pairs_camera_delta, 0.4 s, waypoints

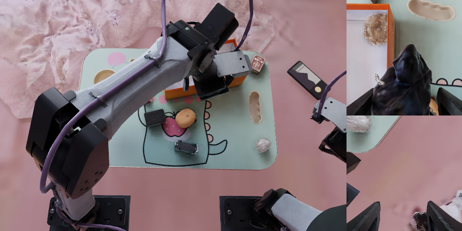R 379 61 587, -5 26 97, 74 -64 21, 46. L 106 -85 632, 38 17 91, 23 93 -27, 58. Camera 714, 0 -30 -95

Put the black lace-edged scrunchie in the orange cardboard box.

R: position x=+0 y=+0 z=+0 grip=+1 | L: position x=-44 y=-69 z=+32 rotation rx=-0.2 ry=-1.0 rz=-5.2 grip=-5
